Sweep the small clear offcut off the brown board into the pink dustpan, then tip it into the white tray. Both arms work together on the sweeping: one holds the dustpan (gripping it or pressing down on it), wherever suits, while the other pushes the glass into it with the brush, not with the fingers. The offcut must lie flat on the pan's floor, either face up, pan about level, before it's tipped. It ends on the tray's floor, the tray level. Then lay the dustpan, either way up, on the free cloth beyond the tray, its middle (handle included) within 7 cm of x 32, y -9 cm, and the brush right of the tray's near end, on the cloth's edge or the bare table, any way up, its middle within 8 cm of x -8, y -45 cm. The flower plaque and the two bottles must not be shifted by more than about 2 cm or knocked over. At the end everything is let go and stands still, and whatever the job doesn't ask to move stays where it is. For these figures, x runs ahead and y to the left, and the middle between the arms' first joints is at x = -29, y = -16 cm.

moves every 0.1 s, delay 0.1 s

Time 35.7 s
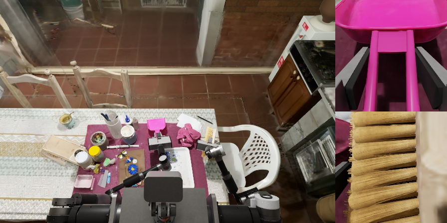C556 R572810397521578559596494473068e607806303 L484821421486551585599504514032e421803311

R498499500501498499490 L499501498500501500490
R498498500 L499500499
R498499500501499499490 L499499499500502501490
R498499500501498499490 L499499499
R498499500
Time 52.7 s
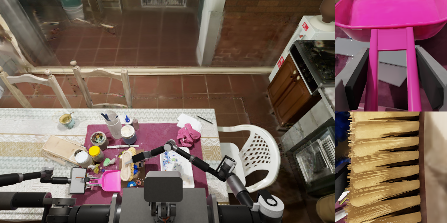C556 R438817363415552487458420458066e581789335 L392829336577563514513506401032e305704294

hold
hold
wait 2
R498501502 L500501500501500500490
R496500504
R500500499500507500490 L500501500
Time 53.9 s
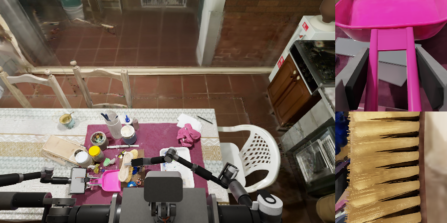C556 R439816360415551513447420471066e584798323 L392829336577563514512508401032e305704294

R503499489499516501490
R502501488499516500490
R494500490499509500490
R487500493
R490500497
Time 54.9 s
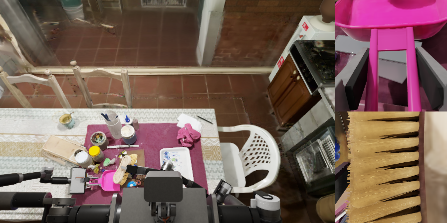C556 R434816355420552530442421481066e574805304 L391830337576563515513508401032e305704294

R489498498
R488498497
R488498496
R496494496
R507491502
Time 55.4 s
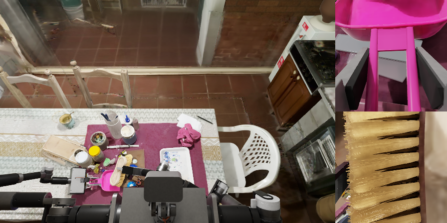C556 R429816353420552529442420483066e570804304 L391830337576563515512508401032e305704294

R510491504
R509490504
R509490504
R509490504
R509490504
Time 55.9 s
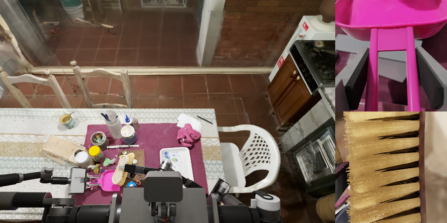C556 R433810354420552529442420483066e572804306 L391830337576563515512508401032e305704294

R511493504
R512496505
R513497506
R513496506
R513496506e513499510
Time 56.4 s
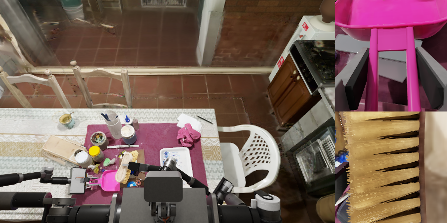C556 R440808357420552529442420483066e577804308 L391830337576563515512508401032e305704294

R513497506e514499510
R512498506
R510498505
R509498504
R509498504
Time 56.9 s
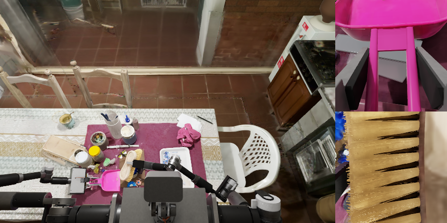C556 R445806359420552529442420483066e582804311 L391830337576563515512508401032e305704294

R508498504
R508499504
R507499503
R506498503
R506498502
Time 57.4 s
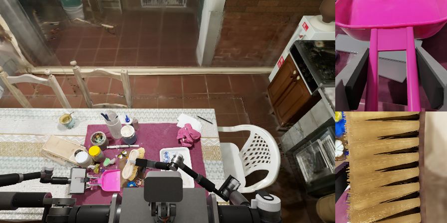C556 R449805361420552529442420483066e585804312 L391830337576563515512508401032e305704294

R505499502
R504500503
R504499502
R504499502
R504499502
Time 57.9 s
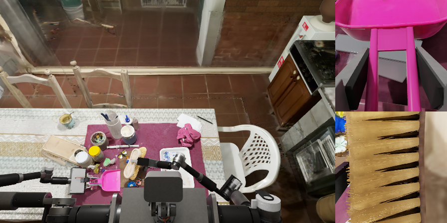C556 R452805362420552529442420483066e587804312 L391830337576563515512508401032e305704294

R503499501
R503499501
R503500501
R502500502
R502499501
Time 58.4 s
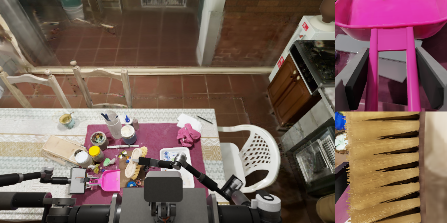C556 R453805362420552529442420483066e588804313 L391830337576563515512508401032e305704294

R502499501
R502500501
R502499501
R503499501
R503499501
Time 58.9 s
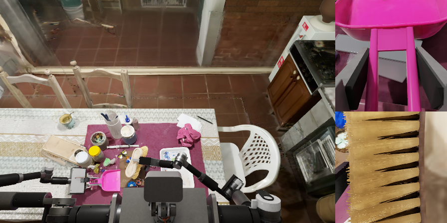C556 R454804363420552529442420483066e589804313 L391830337576563515512508401032e305704294

R502500502
R502500501
hold
hold
hold
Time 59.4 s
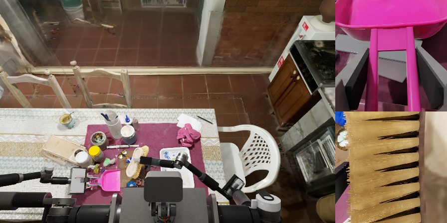C556 R455804363420552529442420483066e589804313 L391830337576563515512508401032e305704294

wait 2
R494502500
R489504500
R487504499
R487504498
R486504498
R486505499
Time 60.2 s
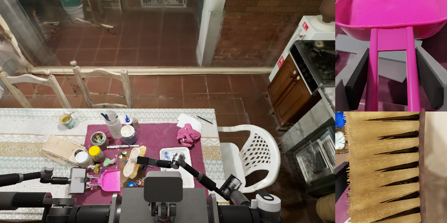C556 R449806363420552529442420483066e585803313 L391830337576563515512508401032e305704294

R490504499
R490504498
R487504499
R486504499
R487505498
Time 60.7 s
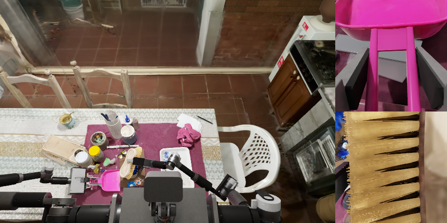C556 R443808363420552529442420483066e580803312 L391830337576563515512508401032e305704294

R487505498
R490503499
R490504498
R489506498
R488507498
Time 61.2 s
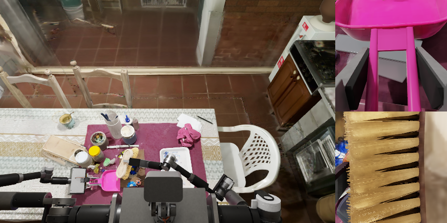C556 R437811363420552530442420483066e576802312 L391830337576563515512508401032e305704294

R488507499
R490509498
R492510498
R494508498
R496505499
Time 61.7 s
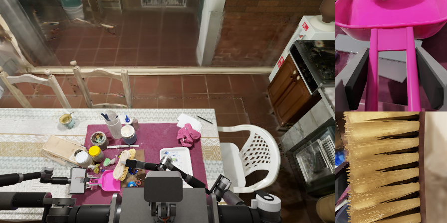C556 R432815362420552530442420484066e573802311 L391830337576563515512508401032e305704294

R496503499
R494501499
R493499498
R491498498
R490498498
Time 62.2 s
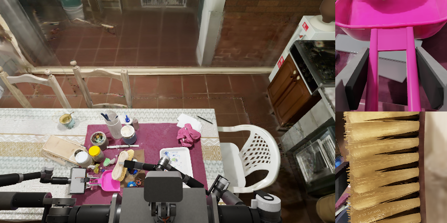C556 R429816362420552529442420483066e570801310 L391830337576563515512508401032e305704294

R489498497
R488499497
R489499497
R489498498
R498494500
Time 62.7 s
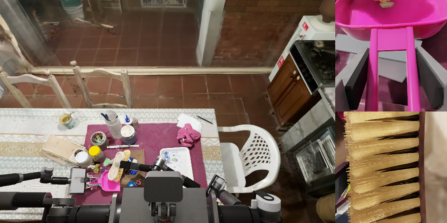C556 R423815361420552529442420483066e566800310 L391830337576563515512508401032e305704294

R507491501
R509490502
R509491503
R509490503
R510491503
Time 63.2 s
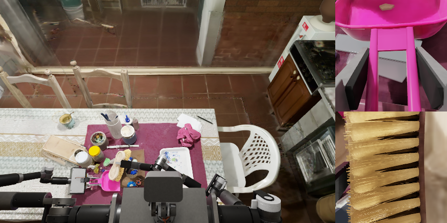C556 R427811361420552529442421483066e567800312 L391830337576563515512508401032e305704294

R507494502
R508496503
R512497503e512500508
R513497504e514500508
R513498505
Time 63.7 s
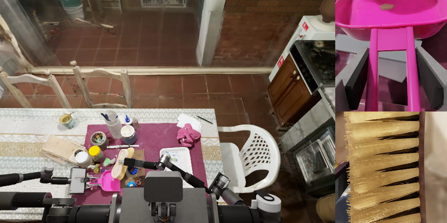C556 R433808363420552529442420483066e572800314 L391830337576563515512508401032e305704294

R513498504
R513498504
R511498503
R507499502
R506499502
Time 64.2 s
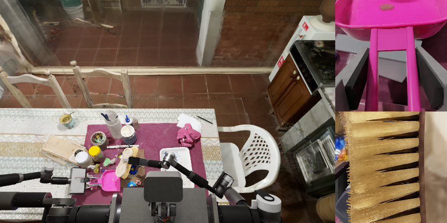C556 R438807364420552529442420483066e577801315 L391830337576563515512508401032e305704294

R507498502
R508499503
R507499503
R506499502
R506499501
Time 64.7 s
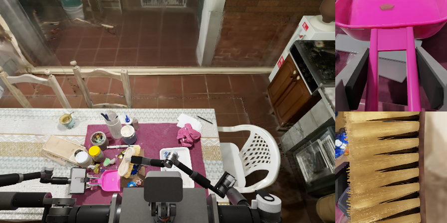C556 R442807365420552529442420483066e580801316 L391830337576563515512508401032e305704294

R505499501
R505499502
R504499502
R504500501
R503499501
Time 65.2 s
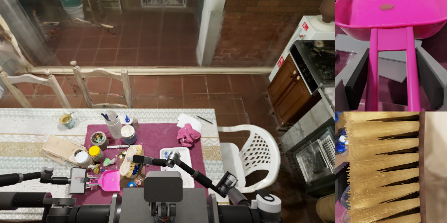C556 R444806366420552529442420483066e582801316 L391830337576563515512508401032e305704294

R503499501
R503500501
R503500501
R502500500
R502499500
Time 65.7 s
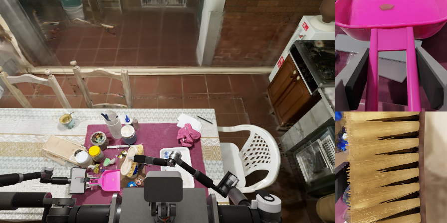C556 R446806366420552529442420483066e583801317 L391830337576563515512508401032e305704294

R502499501e504498505
R502500501e505498505
R503500501
R502500500
R502500501
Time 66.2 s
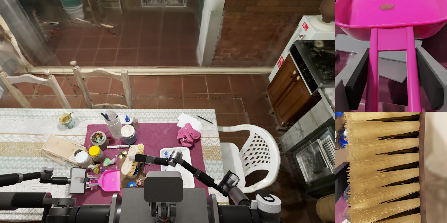C556 R447805367420552529442420483066e585801318 L391830337576563515512508401032e305704294

R502500501
R502499500
R502499500
hold
hold
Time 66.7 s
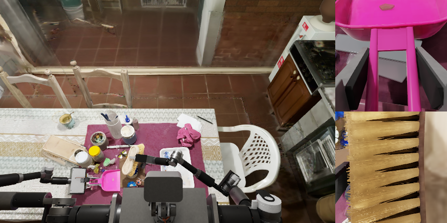C556 R448805367420552529442420483066e586801318 L391830336576563515512508401032e305704294

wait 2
R505500499499500499490 L499495500499500500490
R511499499498501499490 L498489500
R513499500498502499490 L500490500500500498490
R514499500497502498490 L503494500500500496490
R512499499497502498490 L504496500501500496490
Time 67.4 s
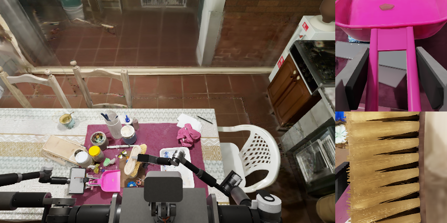C556 R453805366422555529439421487066e588801318 L392827335578561513512506401032e305703294

R512499500498502498490 L506498500
R513499500498502498490 L508499499
R514499499497502498490 L508499498501498498490
R514499499497501499490 L508499499
R514499500498502499490 L509499499
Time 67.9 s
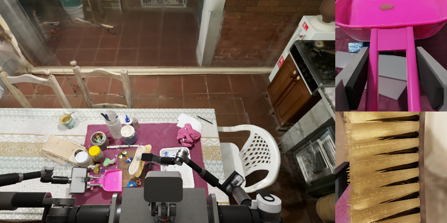C556 R460804366425559528437423492066e590801318 L395826336579559513511506401032e305704294

R514499500498502498490 L509499499501499498490
R512499499497501498490 L508499499
R512499499497502498490 L508500500
R513499499498502498490 L508500500501499498490
R513499499498502498490 L509500501
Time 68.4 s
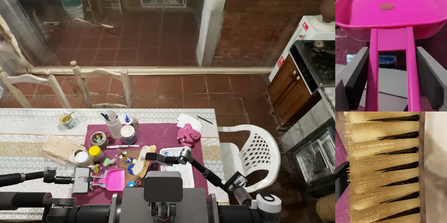C556 R467804365428564528433425498066e593801318 L400825336580558513512507401032e305706295

R514500500497502498490 L509501501
R513499499497502499490 L510500501500500499490
R514499499497502499490 L510500501
R514499499497502498490 L509500501
R513499500498502498490 L509499501500501499490
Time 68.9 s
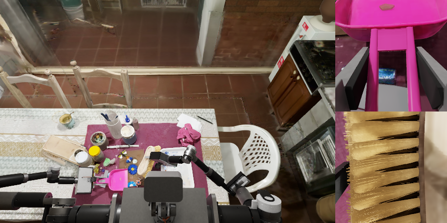C556 R475804364432568527431428505066e596801318 L405826336581557513512506401032e305710295

R513499499498502498490 L509500502
R514500499497502498490 L509500504
R513499499497502498490 L510499504500501500490
R514500499497502498490 L510499504500502500490e499512495
R514500499497502498490 L510499504e499513494
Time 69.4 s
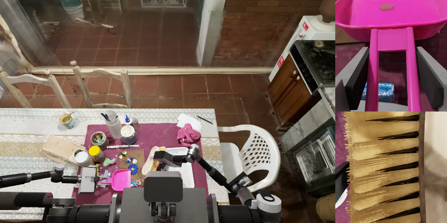C556 R482803364435572525428431511066e599801319 L410825340582556512510507401032e305714296

R514500499497502498490 L509502500500501499490
R513499499497502498490 L510502501
R513499500497502498490 L509500504500501500490
R513500499498502498490 L509499504
R514500499497503498490 L510499505500502499490
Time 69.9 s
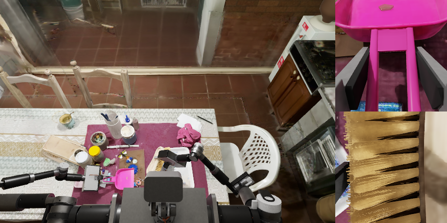C556 R490803363439576524426435517066e601800320 L415826339582556510508506400032e305719295

R514500498497502498490 L510499504
R513500498497502498490 L510499505
R513501499497503498490 L509499505500501500490
R514501499497502498490 L510499505500502500490
R514500498496502497490 L510499505
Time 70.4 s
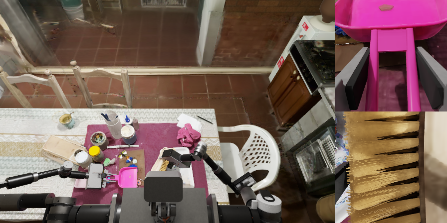C556 R497804362443579521424439524066e603800320 L420826342583556507505506400032e305724295

R513500499497502498490 L509499505500502499490e501513498
R512500499497502498490 L509499505e502514498
R514501498497503497490 L510500505
R513501498497503498490 L510500505500501500490
R513501498496502498490 L510499505500502500490
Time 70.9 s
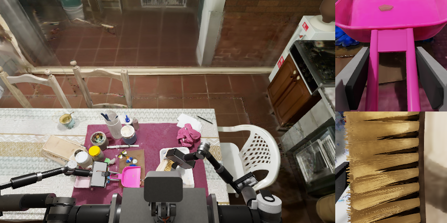C556 R505804361448583519423445532066e605799321 L425826344583555505502505400032e306730296

R514501498496502497490 L510498505
R514501499497503497490e499501498 L510499505500501500490
R513501498497503498490e500502497 L510500505500502500490e503516499
R509500498497502499490 L507499505e503515496
R510500498497501498490 L508498506
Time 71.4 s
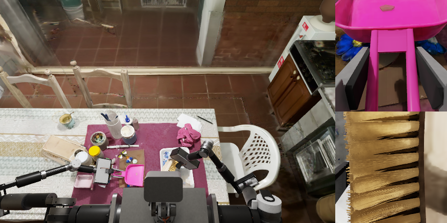C556 R511804359453587516422451538066e606799321 L429825348583556504500507400032e308736298

R513502498497502497490 L510499504500501499490
R514502498497503498490 L511499504
R513501498496503498490 L511499505
R513501498496503497490 L510499505500501500490
R513501498497502497490 L510499505e505516500
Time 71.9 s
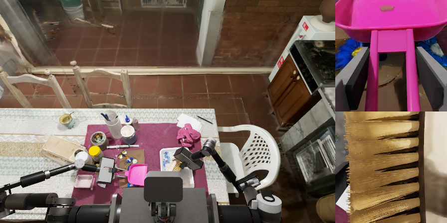C556 R519805358458590512421457545066e608799321 L435825349584555501498506400032e310741299

R514502497497502498490 L511499505500501500490e506518499
R508501499498502499490 L508500503
R508501499497502498490 L507500502
R512502497496502497490 L509500503
R513501497497503498490 L511499504500501500490
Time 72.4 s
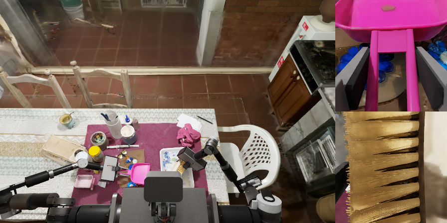C556 R525806356462592508421463550066e609798321 L439826350583555500497506400032e312747300

R513501498497503498490 L511499505e507516501
R514502498496502497490 L511499504e507517499
R514502497496502497490 L512499504
R513502498497503498490 L511499504500501499490
R513502497497503498490 L511499503
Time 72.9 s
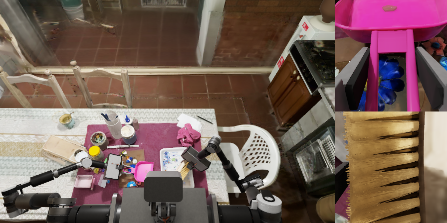C556 R532806355467594504422470556066e611798321 L446825352584555499495505400032e315754302

R513502497496503497490 L511499504
R513502497496502497490 L510499503e507514499
R513502497497502498490 L510499503e508516497
R513502497497503498490 L511499504
R514502497496503497490 L511500503
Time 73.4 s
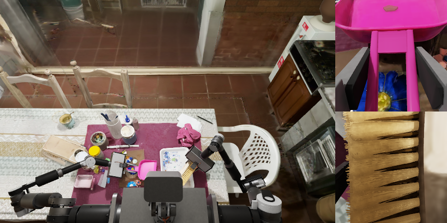C556 R539807353471596499424478561066e614798321 L451825355584555500495507400032e319760303

R514503497496502497490 L511499503
R510502498498502498490 L508499502
R510502497498502499490 L508499502e507513497
R512502496497502498490 L509500502e508516496
R514503496497502498490 L511499503500499500490
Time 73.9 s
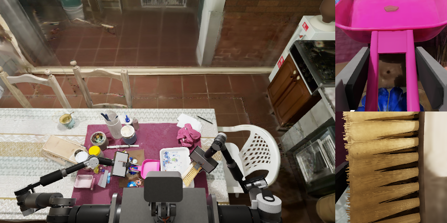C556 R546809352476597494425485565066e617798320 L456824357584555500495507400032e322764304

R513503496497502498490 L511499502
R513503496497502498490 L510499502
R513503496497502498490 L510499502500499499490e508513498
R514503496497502498490 L510500502e509514496
R512503497497502498490 L510500502
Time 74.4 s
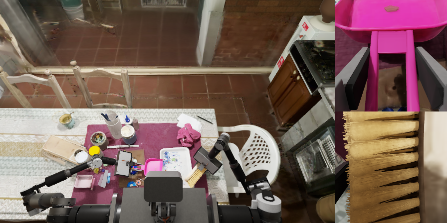C556 R553810349479597490427491568066e620798318 L461824358584555501497507400032e326770305

R512503496498502498490 L510499502
R512504494498501499490 L510499502500499500490
R512505494498501499490 L510499502
R512504494499502499490 L510499502e511514498
R512504494499501499490 L511499502e512515497
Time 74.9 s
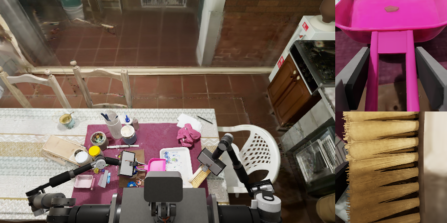C556 R559812347481597487429495570066e624798315 L466824359583555501497507400032e330774306

R513505494498501499490 L511499503499498500490
R513505494498501499490 L510500502
R512504495499501498490e504502492 L510499502
R506502497e500502495 L506499501
R504502496 L505500500e507509495
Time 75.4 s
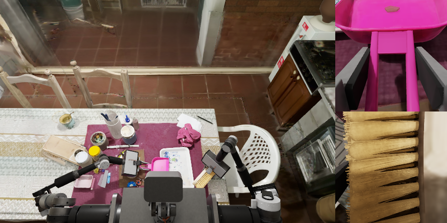C556 R565814344483597485430499572066e628799310 L471824359584555502499506400032e335780306

R507504495 L506500502e509511495
R508504495 L507498503
R507504495 L507499501500499500490
R506503496 L506500501
R506503496 L505500500
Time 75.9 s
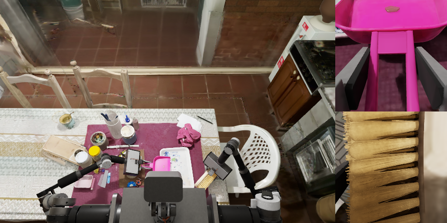C556 R569816342483597485430499572066e631799307 L474824361583555503499507400032e339783306

R505503497 L505500501
R504502497 L505500501
R504502497 L504499500e505506496
R504502498 L503499500e505506495
R503502498 L503499502
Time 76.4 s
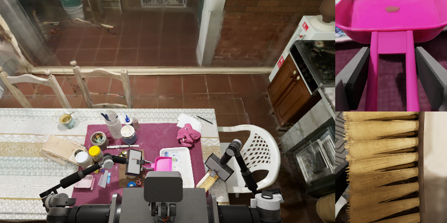C556 R571817340483597485430499572066e633799304 L476824361583555503499506400032e341785306

R503502498 L503500501500499499490
R503501498 L503499501
R503501498
R502501498 L502500500
R502501499
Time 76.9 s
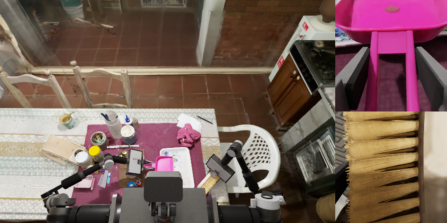C556 R572818339483597485430499572066e635799302 L478823361584555504500507400032e342786305

R502501499 L502500501
R502501499 L502500501
R502501499
R502501498 L501500500
R502501498 L502500501
